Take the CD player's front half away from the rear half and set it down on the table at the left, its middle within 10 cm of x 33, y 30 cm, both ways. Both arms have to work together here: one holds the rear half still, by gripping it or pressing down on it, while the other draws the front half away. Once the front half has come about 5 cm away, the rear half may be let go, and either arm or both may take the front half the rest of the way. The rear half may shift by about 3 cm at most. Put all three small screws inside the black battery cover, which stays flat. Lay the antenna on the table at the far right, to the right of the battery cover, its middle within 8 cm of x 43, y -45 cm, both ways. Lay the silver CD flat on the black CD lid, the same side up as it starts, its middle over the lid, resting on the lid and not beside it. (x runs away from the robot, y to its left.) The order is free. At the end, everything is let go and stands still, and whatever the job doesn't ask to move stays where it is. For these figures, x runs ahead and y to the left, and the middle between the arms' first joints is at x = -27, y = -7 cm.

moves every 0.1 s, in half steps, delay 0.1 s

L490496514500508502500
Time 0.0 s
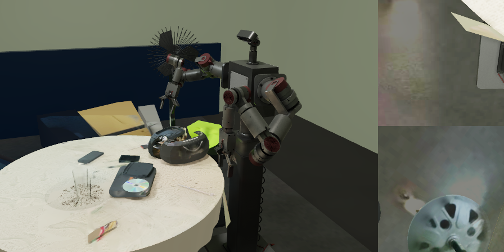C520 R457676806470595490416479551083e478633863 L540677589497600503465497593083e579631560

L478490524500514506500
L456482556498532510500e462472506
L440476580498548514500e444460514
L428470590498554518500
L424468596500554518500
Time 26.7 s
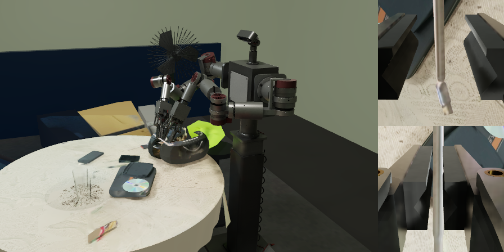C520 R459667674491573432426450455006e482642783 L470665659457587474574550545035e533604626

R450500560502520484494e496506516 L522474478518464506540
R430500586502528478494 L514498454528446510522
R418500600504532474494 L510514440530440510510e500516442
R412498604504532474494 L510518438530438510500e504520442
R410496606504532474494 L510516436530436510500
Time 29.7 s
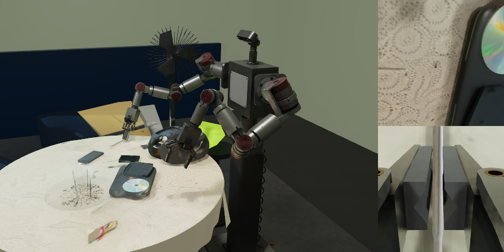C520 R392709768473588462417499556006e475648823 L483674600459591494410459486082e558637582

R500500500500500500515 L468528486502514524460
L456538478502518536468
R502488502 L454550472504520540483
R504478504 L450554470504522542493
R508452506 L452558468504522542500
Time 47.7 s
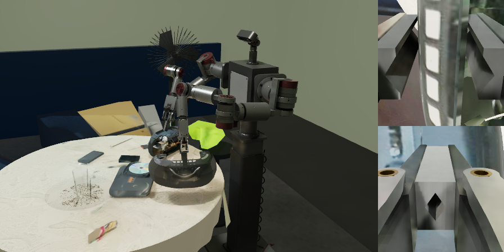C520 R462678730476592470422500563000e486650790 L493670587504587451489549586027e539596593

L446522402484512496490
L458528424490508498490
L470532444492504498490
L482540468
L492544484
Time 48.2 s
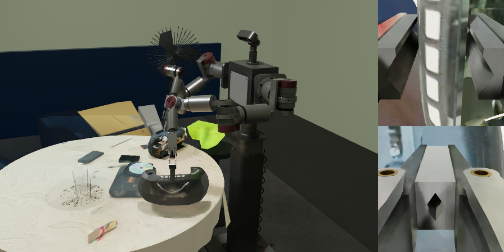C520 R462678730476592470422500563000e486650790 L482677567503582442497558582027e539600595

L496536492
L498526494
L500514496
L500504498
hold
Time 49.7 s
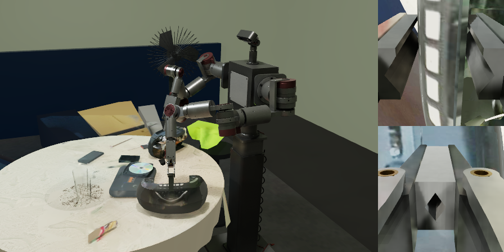C520 R462678730476592470422500563000e486650790 L481685565503581442497558581027e538605596

L500504500
L500506500
L500506502
L500500500
hold
L500500502
hold
R500488500 L500500500500500500531
R500478500496500502500 L500500500500500500531
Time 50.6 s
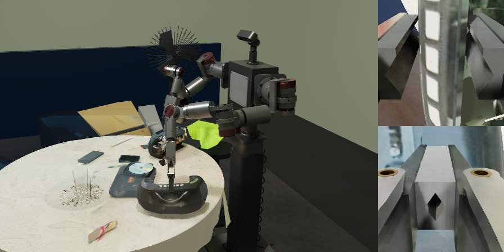C520 R462678730476592470422500563000e486650790 L481685565503581441497559581027e538605596

R500458498492500506500 L502500500500500500527
R500444500490500508500 L500500500500500500509
R498454500492500506500 L500488508
R498470498494500504500 L500478518
R498486498 L498452536
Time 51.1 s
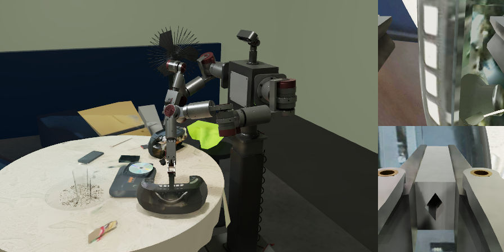C520 R462669730472590466422500563000e484647789 L482684566503581441497559581057e538604597

R500494500 L496430550
L506444580510488506469
L518468602520476512469
Re490494506 L528492618526470516479
Re490494506 L534504624530464518500
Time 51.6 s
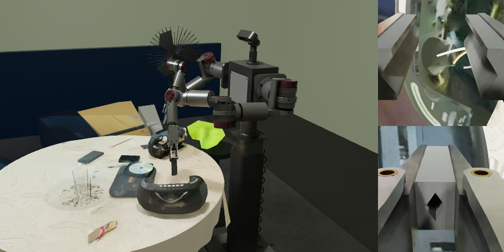C520 R462668730471589465422500563000e483646788 L485674585505586449482551584028e536598601

L536520622532464516500
L536530618532466516500
L536546614532466516500
L536556612530466516500e516556466
L534566600528468514500e516566472
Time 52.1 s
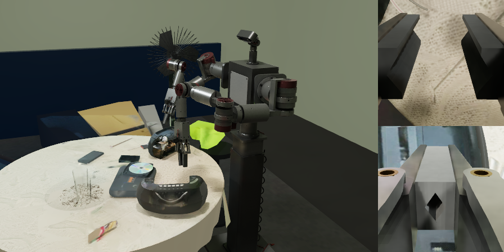C520 R462667730471589464422500563000e482646789 L494681617502597477446520582026e538601596

L532572592526472514500
L524580564516482508500
L518588540510492504500
L512582526506494502500
L512576518
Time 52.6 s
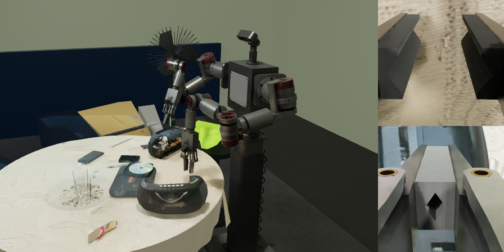C520 R462667730471589464422500563000e482645789 L499699636496600494430501572026e542616592

Re490494506 L508552512502498500500
Re490494506 L506532508
L502514502
L502504500
hold
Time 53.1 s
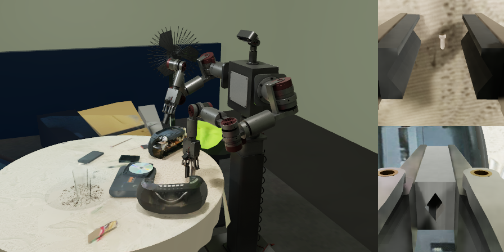C520 R462667730471589464422500563000e481645790 L500709638496600496429500570026e544622592

hold
L500502500500500500490
L500506500500500500490
L500506500500500500494
L500506500
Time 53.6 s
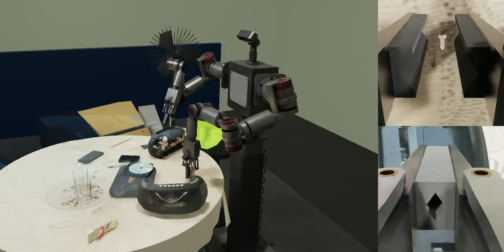C520 R462667730471589464422500563000e481645790 L500710638496600496429500570017e544622592

L498504502
L498504502
L500504500
L500504500
L500504500
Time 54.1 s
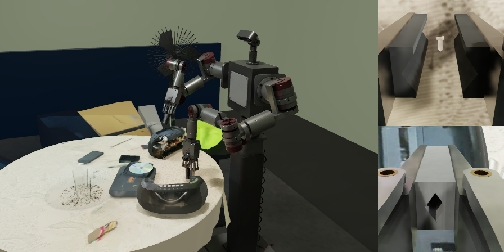C520 R462667730471589464422500563000e481645790 L500711638496600496429500570017e544622593

L500504500
L500504500
L500504500
L500506500
L500506500
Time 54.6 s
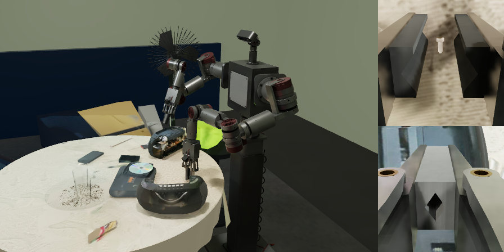C520 R462667730471589464422500563000e481645790 L500711638496600496429500570017e544623593

L500504500
L500504500
L500500500
hold
hold
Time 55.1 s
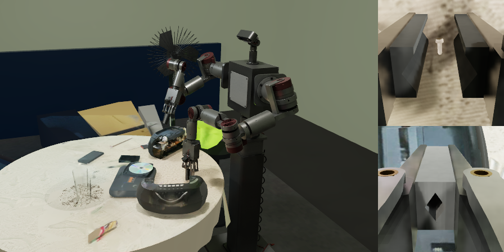C520 R462667730471589464422500563000e481645790 L500712638496600496429500571016e544623593

L502498500
L502496500
hold
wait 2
L500498500500500500484
L500500500500500500484
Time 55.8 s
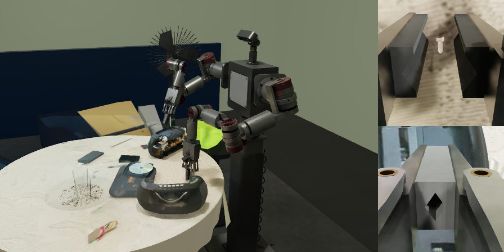C520 R462667730471589464422500563000e481645790 L500712638496600496429500570012e544623593

L500500500500500500493
hold
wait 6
L498492502
L496484506498502502498
L486474526498504504498
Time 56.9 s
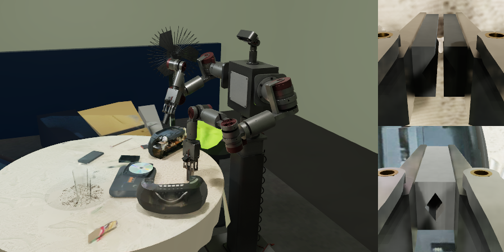C520 R462667730471589464422500563000e481645790 L500712638496600496429500570003e544623593

L478470546496506504498
L472474560496506504498
L470480568496508506498
L468488570496508506498
L468492570496506506498
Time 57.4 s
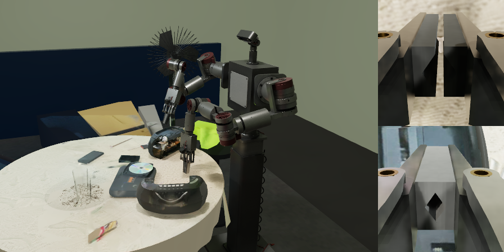C520 R462667730471589464422500563000e481645790 L495706649492599493432500573003e539619604

L468498570496506506498
L470504570496508504498
L472510568496508504498
L472514568496506506498
L478520554496506504498
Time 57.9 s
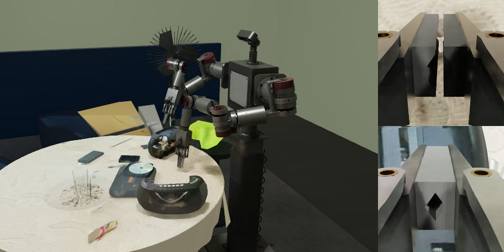C520 R462667730471589464422500563000e481645790 L486707667487599489436500577003e536617625

L486522544498506504498
L492518526
L498514512
L500508504
hold
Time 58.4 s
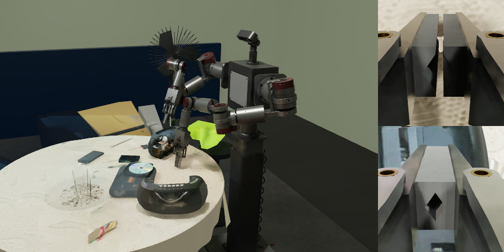C520 R462667730471589464422500563000e481645790 L483711675484598488438499579003e537618636

hold
hold
L500500500498500500514
L500500500498500500513
R506502482502500500526 L500500502500500500511
R512502464502502498526
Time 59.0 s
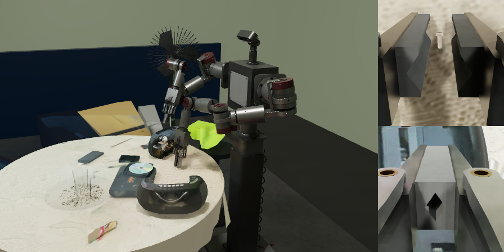C520 R462667730471589464422500563003e481644789 L483711675484598488439500579014e537617636

R528494424500502498520 L508480484500510498512
R540488390502502498500 L516462470500518496512
R550484370 L534458420502532494507e486476372
R552482364502502500500 L554460382504544492500e502482326
R552508366502502498500 L560478352502546490500
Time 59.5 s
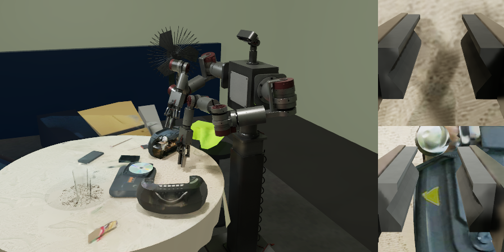C520 R469666707472590467425500566025e489638773 L490705665486599492457501590025e536615620

R558536368502502496500 L564498350502546488500
R550576392504502496500 L560518366502540490500
R548604412 L554528384502534492500
R532622438504502498500 L536532426502524494500
R522626454 L518532458502512494500e528522468
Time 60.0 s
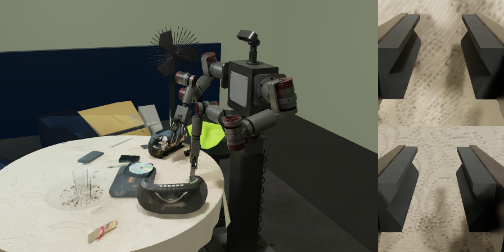C520 R479682678472591470427500569025e509635759 L504706634492600499496501600025e546617584

R512610474504502498500 L508518484500506498500e512518490
R506592488 L504508496
R502560494
R502538498
R502518500
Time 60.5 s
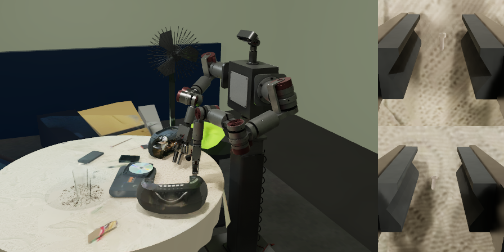C520 R481705673473592472428500569025e510638760 L506709631493600499501501600025e550619581

R502506502
hold
hold
hold
R502502500500500498491 L500502500500500500491
R502504500500500498491 L500504500500500500491
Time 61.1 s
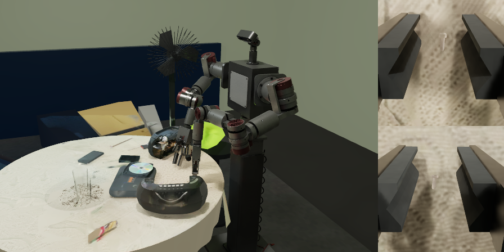C520 R482707673473592472428500569025e510639760 L506709631493600499501501600025e550619581

R502504500500500500494 L500504500500500498494
R504504500 L500504500
R504504500 L500504500
R502504500 L500506500
R502504500 L500504502
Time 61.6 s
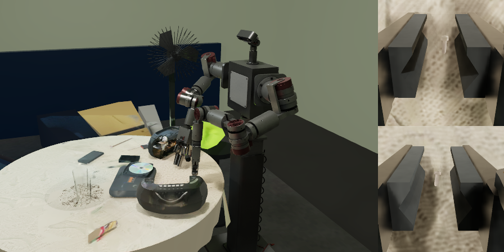C520 R482708673474592472428500569017e510639760 L505710631494600499500501600017e550620581

L500504502
R502502500 L500504500
R500502500 L500506500
R500502500 L500506500
R502502500 L500504500
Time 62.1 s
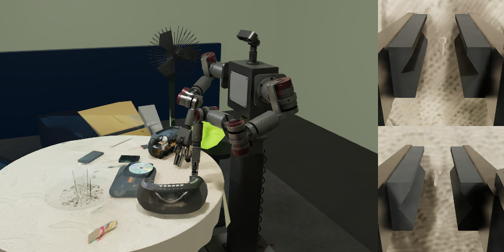C520 R482708673473592472428500569017e510639760 L505711631494600500500500600017e550620581

R500504500 L500504500
R500506500
R500504500 L500504502
R500504500 L500504500
R500506500 L500504500
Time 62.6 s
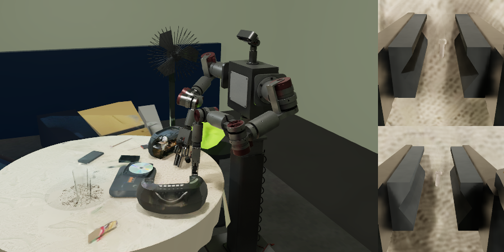C520 R482709673473592472428500569017e510640761 L505712631494600500500500600017e550621581

R502506500 L500506500
R502506500 L500506500
R500500500 L500500500
R500500500
hold
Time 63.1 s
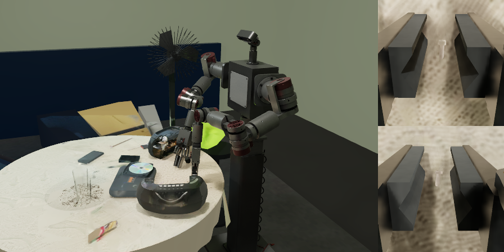C520 R482710673473592472428500569017e511640761 L505712631494600500501500600017e550621581

L502498500
L502496500
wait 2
R500502500
R500504500
R500504500
R500504500
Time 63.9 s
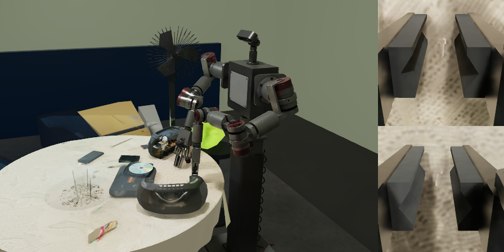C520 R482710673474592472428500569017e511640761 L505712631494600500500500600017e550621581

R500504500
R500504500
R500506500
R500506500
R500500500
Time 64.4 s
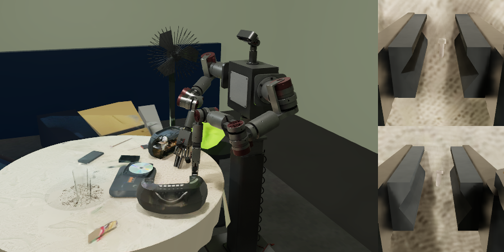C520 R483711673474592472428500569016e511640761 L506712631494600500500500600017e550621581

R500500500500500500500
R498494498
hold
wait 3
R500502502500500500484 L500500500500500500483
R500500500500500500484 L500500500500500500483
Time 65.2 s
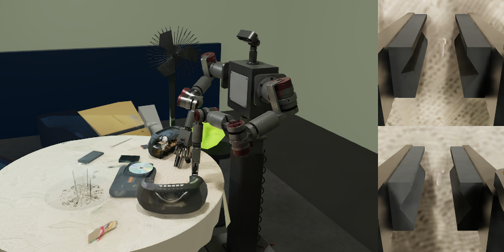C520 R483711673474592472428500569012e511640761 L506712631494600500500500600012e550621581

R500500500500500500493 L500500500500500500493
hold
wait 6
R498490500 L498494502
R496478500 L496486506500496500498
R486456500498498502498 L488478522500490502498
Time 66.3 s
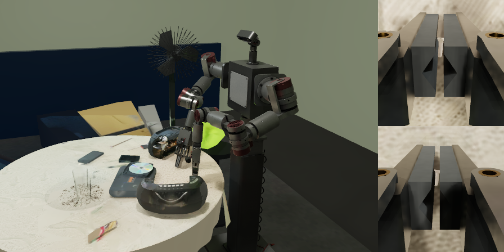C520 R483710673474592472428500569003e511640761 L506712631494600500500500600003e550621581

R476440498 L480474536500488502498
R460436500496500504498 L476476546500490502498
R450436500496498504498 L474480550500488504498
R442446504496498502498 L472486554500486504498
R438452504496500502497 L472490554500488502498
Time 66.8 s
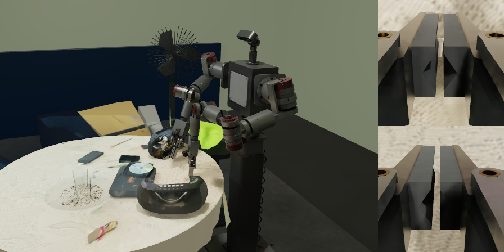C520 R474695673472591469426499567003e506636760 L501706640492600498487501599003e544618590

R432460506 L474492556500488502498
R432466508496500502497 L474494556500488502498
R432474510e484492506 L474496554500488504498
R424478516496500502497 L474498556500486504498
R428488518496500502497e470498514 L474502556500488502498
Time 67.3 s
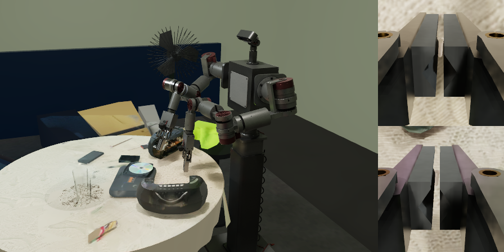C520 R456685675470589466425499566003e505632760 L494705654491600497474501597003e538617604

R424494520496500504497 L474502556500488502498
R422500524 L474506556500486502498
R424504528496500502497 L474508554500486502498
R426512530e458510530 L476510554500488502498
R426520534496500502497e456512534 L478514554500488502498
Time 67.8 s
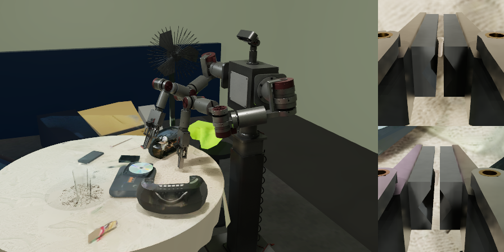C520 R437685681468587463424500565003e498632763 L486707666489599495461500592003e535616621

R426524536 L482516544500490502498
R432530538498500502497 L486518536500492502498
R436536536496498504497 L492516522500494502498
R442544538 L500512514
R450554536498500502497 L500506504
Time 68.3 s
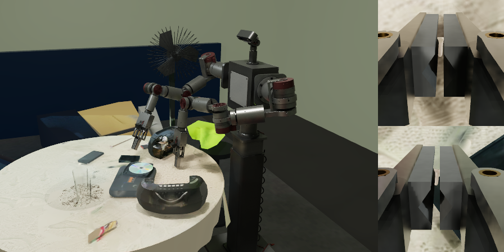C520 R420691689466585460423499563003e490636771 L482710675488599494454500589003e536616634

R454556532496500502497
R470556524
R480552518498500500498
R490534508
R496522504
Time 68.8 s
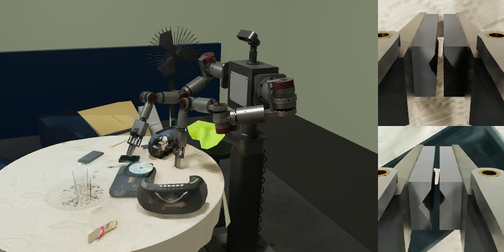C520 R412704694465584458422499562003e488640777 L482711675488599494454500589003e536616634

R500510500 Le498488500
Le498488500
hold
hold
hold
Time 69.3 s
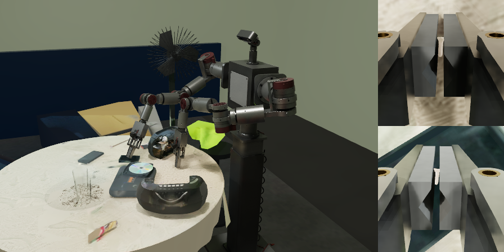C520 R411706695465584458422499563003e488640778 L483711675488599494454500589003e536616635

hold
hold
hold
hold
R500500500500500502514 L500500500500498500514
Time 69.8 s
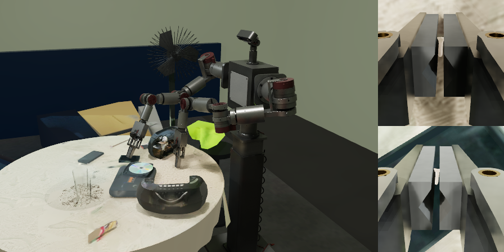C520 R411706695465584458422499563003e488641778 L483711675488599494454500589003e536615635

R500500502500500502513 L500500500500498500513
R500500500500500500510 L500500500500500500510
L500500500
R502478498500502500512 L502484488500514504512
R506462498502502500512 L502470476502528506512
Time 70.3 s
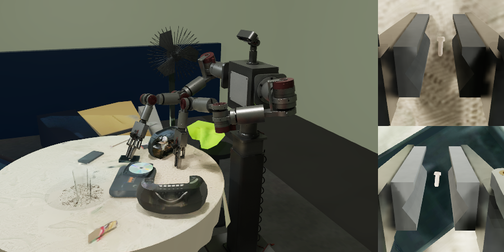C520 R411707695465584458422499563014e488641778 L483711675488599494454500589014e536615635

R526426482502502498507 L494462424504556514508
R546398468504504496500 L492460386506580522500
R574396450504506496500 L476474354506588524500
R592406440504506498500 L468490354508586522500
R560448460 L478498402506544512500
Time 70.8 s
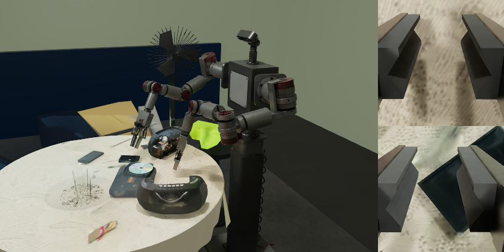C520 R423686689466586463426500567025e491634769 L480703654474596513524494597026e541614594

R576468460502502496500 L474506422506536510500
R556484476 L474506446504542510500
R586478462504500496500 L470508432504538508500
R558484476 L472506444504540510500
R588498468506502496500 L464512442506538510500
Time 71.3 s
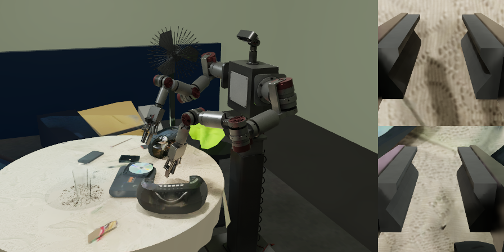C520 R437679682466587465428500570025e504629759 L474703638473592527561495579026e550615578

R558506482506504496500 L476512464504526508500
R582508474506500496500 L472514466506526506500
R558504484504504496500 L478514472502528506500
R574528486508502498500 L484514486504516502500
R606552484508506496500 L488518490502518504500
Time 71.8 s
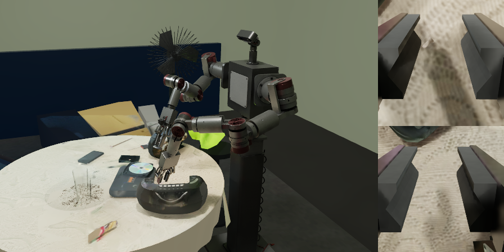C520 R458680675468589467430501571025e509631758 L465706625475589538583500556026e550617579

R612578488510504496500 L494512496502510502500
R596594496510504496500 L500504502
R564590500508502496500
R538582500506502496500
R518558500
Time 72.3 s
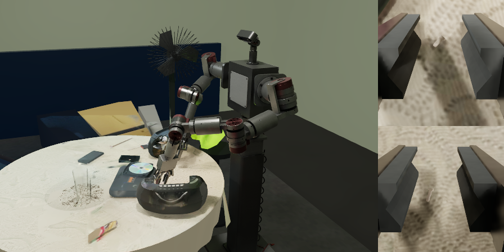C520 R480699673470591473433500574025e509636759 L464708624476588540586500551026e548619583

R508538500
R502518500
R500504500
hold
hold
